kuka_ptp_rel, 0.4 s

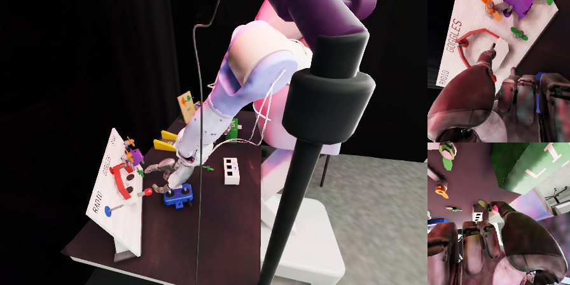R joints 117 -29 -60 106 -99 -32 20, 291 -27 97, -16 27 -95, -32 -92 -21, 13, tips -47 -78 196, -45 -99 196, -28 -75 101, -8 -76 93, 11 -84 84. L joints 125 -42 -75 96 113 -18 21, 528 362 118, 96 -12 -27, -26 7 -96, 55, tips -54 63 198, -52 129 197, -28 79 96, -7 80 91, 13 87 82. Camera 236 816 597, 12 -82 -55, -99 -15 0

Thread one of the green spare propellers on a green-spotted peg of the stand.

R: PTP_REL {A1 -0.62, A2 -5.73, A3 0.76, A4 -0.19, A5 10.27, A6 1.10, A7 2.99}
R: GRIP(5.5)
L: PTP_REL {A1 0.69, A2 2.18, A3 -2.35, A4 2.06, A5 -6.07, A6 0.18, A7 -0.01}
L: GRIP(53.3)
